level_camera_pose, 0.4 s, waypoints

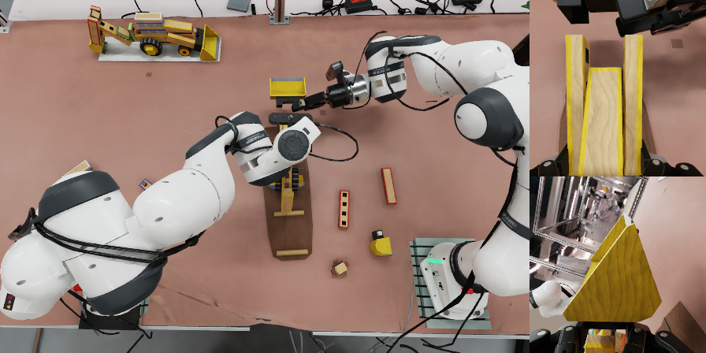R 78 922 543, -97 9 -24, 1 94 33, 41. L 49 960 414, 1 92 39, 100 0 -4, 68. Camera 1057, -2 95 31, 100 3 0
R519730386403509476501594533041 L512740354501592539600500496068

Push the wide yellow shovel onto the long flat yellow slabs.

R521729385403510478502594534001 L512740354501592538600500496028
